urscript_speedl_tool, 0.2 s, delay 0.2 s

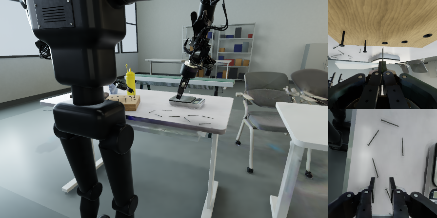R 76 221 892, -27 91 30, 28 -23 93, 26. L -197 240 1089, 83 55 9, -10 0 99, 1. Camera 339, 0 31 95, 100 0 0

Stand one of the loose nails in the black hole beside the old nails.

speedl(in_tool([-0.231, -0.121, 0.009, 0.46, -0.39, -0.77]), a=5) # right
rq_move(179) # right
speedl(in_tool([0.000, 0.000, 0.000, 0.00, 0.00, 0.00]), a=5) # left
rq_move(255) # left
